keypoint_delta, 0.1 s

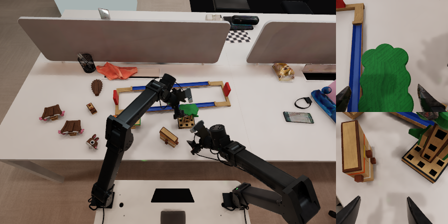R 140 821 363, -58 66 49, 70 9 71, 55. L 102 774 510, 69 73 4, 6 0 -100, 86. Camera 915, 2 85 53, 100 -2 0

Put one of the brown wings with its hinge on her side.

R480497487508510490494503491 L477481501503501501496500509
